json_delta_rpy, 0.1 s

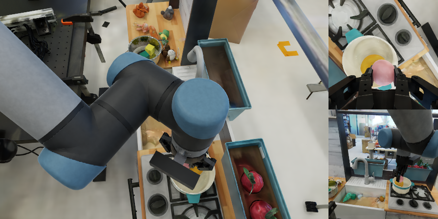R 644 -359 135, 2 -1 -100, -84 54 -2, 32. Camera 580 -488 669, 3 46 -89, 100 -5 1

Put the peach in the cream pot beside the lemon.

{"arm": {"position": {"x": 2.1, "y": -8.0, "z": -2.6}, "rotation": {"roll": 0.1, "pitch": 0.4, "yaw": 1.7}, "grip": 0.00}}
